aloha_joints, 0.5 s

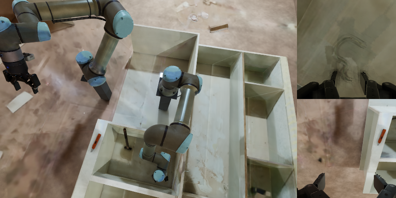R joints 44 -127 111 -96 -70 -42, 375 -370 881, 49 -1 -87, -1 100 -2, 87. L joints 83 -13 88 -158 -79 -133, 596 416 68, -11 20 -97, -81 -58 -3, 45. Camera 574 270 1586, -37 -8 -93, -21 98 0
[1.449, -0.223, 1.534, -2.754, -1.386, -2.323, 0.51, 0.765, -2.219, 1.930, -1.677, -1.222, -0.730, 1.00]

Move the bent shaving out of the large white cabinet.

[1.449, -0.216, 1.530, -2.756, -1.386, -2.323, 0.52, 0.765, -2.219, 1.930, -1.677, -1.222, -0.730, 1.00]
